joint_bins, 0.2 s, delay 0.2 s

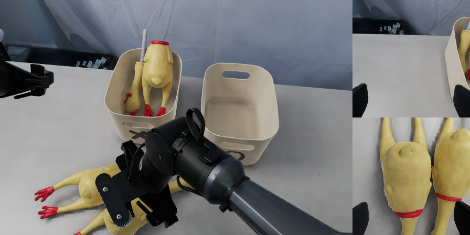R joints 48 116 -97 15 61 -88, 272 82 133, 3 31 -95, 75 63 23, 92. L joints 7 87 -71 -12 32 15, 432 331 271, 77 0 -64, 0 -100 0, 88. Camera 71 -16 651, 61 8 -79, 12 -99 0

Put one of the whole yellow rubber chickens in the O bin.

130 135 139 131 110 122 238 128 128 128 128 128 128 229
